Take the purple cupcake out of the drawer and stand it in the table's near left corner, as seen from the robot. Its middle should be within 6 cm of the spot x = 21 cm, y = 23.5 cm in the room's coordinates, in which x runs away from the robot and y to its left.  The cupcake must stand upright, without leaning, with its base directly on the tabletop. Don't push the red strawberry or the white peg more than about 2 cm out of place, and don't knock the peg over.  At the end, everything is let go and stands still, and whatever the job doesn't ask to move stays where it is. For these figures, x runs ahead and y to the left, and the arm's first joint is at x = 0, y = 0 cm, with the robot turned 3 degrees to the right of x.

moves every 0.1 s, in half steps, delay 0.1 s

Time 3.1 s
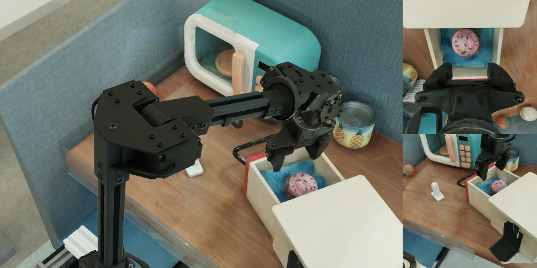C548 R532668384498598518408506461052

R505514497
R511528495
R509536494
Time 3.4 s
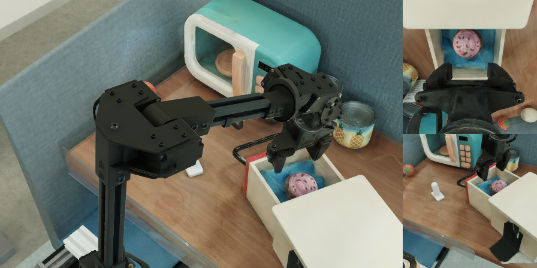C548 R533670384499598519408506460052

R505538495
R501532498
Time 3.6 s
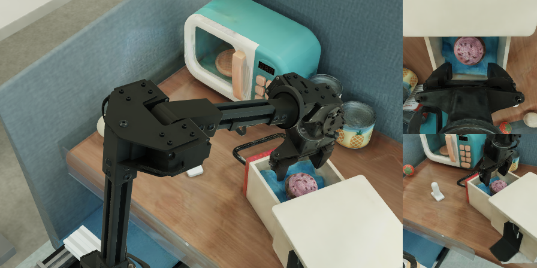C548 R534674384499598519408506461052

R499526498
R500520500
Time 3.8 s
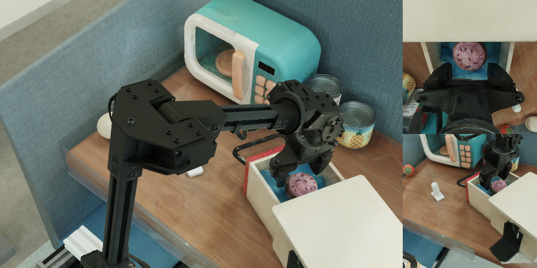C548 R534677383498598518408506461052

R500516500
R498512501
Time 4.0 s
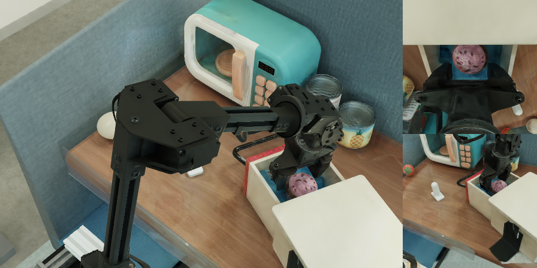C548 R534678384498598518408506461052

R498508501
R500504500500500500493
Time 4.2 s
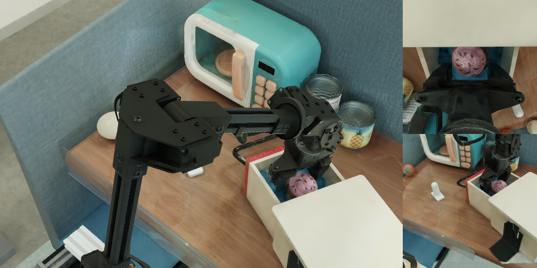C548 R534679384498598518408506461052

R499502498500500500493
R500502500500500500486
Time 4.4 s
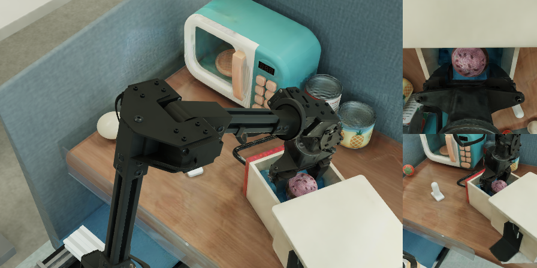C548 R534680384498598518408506461049

R500500500500498500486
R500500500500498500486
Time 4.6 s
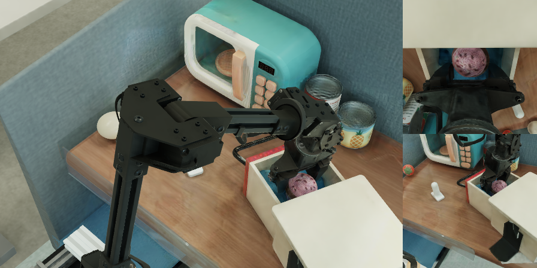C548 R534680384498598519408506461047

R500500500500500500493
R500500500500500500493
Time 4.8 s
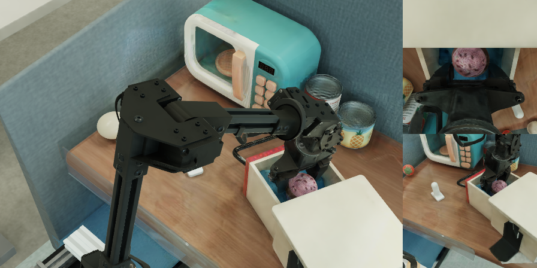C548 R534680384498598519408506460047

R498488501500500500493
R498476501
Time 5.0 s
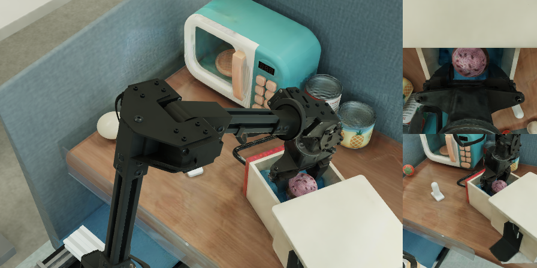C548 R534680384498598519408506460047

R499454504
R497438505
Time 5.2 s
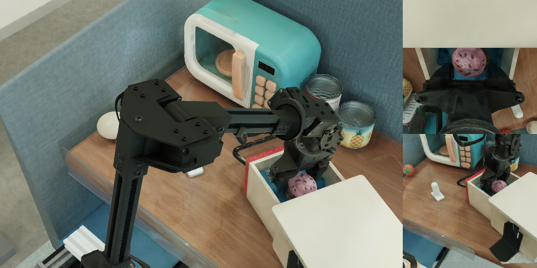C548 R533679383497598518409504460047

R498430509
R502426516
